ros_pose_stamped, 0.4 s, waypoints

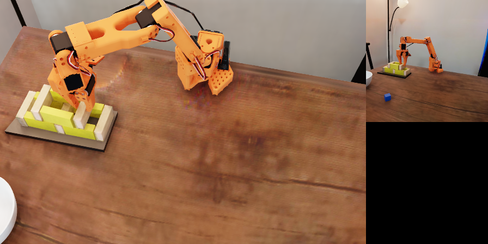R 142 -182 71, -2 1 -100, -2 -100 -1, 14. Camera 529 74 700, -52 -11 -84, -21 98 0
pose: {position: {x: 0.1421, y: -0.1819, z: 0.0709}, orientation: {x: -1.000, y: 0.008, z: 0.012, w: 0.007}}
gripper: {position: 0.0139}

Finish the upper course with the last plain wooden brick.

pose: {position: {x: 0.1404, y: -0.1861, z: 0.0716}, orientation: {x: -1.000, y: 0.014, z: 0.009, w: 0.004}}
gripper: {position: 0.0000}
